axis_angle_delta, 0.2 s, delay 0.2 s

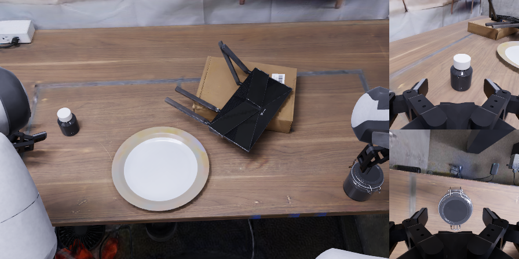R 338 -412 150, 1 0 -100, -12 99 0, 85. L 561 443 78, 55 -75 -37, -80 -59 -1, 85. Camera -119 50 970, 58 -3 -81, -5 -100 0

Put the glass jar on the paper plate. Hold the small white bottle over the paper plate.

right position: -1.1 0.0 -6.3; rotation: -0.20 0.20 0.96 1.0
left position: 0.8 -3.2 -1.7; rotation: 0.06 0.84 0.54 0.2
